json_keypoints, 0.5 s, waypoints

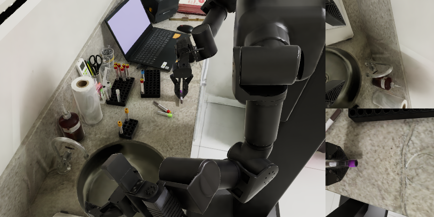R 227 -162 31, -4 15 -99, -97 -24 1, 11. L 376 442 241, 76 -31 -58, -38 -92 -1, 103. Camera 145 741 932, 12 -66 -74, -98 -18 0
{"right": {"points": [232.4, -179.4, 149.3, 242.4, -158.0, 30.6, 211.9, -165.5, 30.8]}, "left": {"points": [284.9, 478.8, 310.2, 352.1, 385.2, 240.2, 399.1, 498.8, 241.3]}}

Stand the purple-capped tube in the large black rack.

{"right": {"points": [233.5, -179.7, 189.9, 238.8, -158.9, 71.4, 219.4, -163.7, 71.4]}}
